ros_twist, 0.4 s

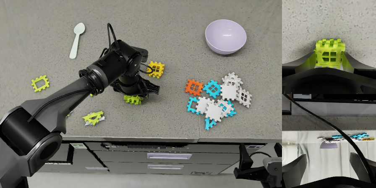R 169 -296 66, 92 10 -38, -9 100 3, 85. L 346 46 37, 11 -9 -99, 25 97 -6, 47. Camera 4 -5 715, 45 4 -89, 2 -100 -3

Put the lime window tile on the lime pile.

right_twist: {linear: {x: 0.000, y: 0.000, z: 0.000}, angular: {x: 0.00, y: 0.00, z: 0.00}}
right_gripper: {position: 0.085}
left_twist: {linear: {x: 0.000, y: 0.000, z: 0.000}, angular: {x: 0.01, y: 0.00, z: 0.00}}
left_gripper: {position: 0.002}
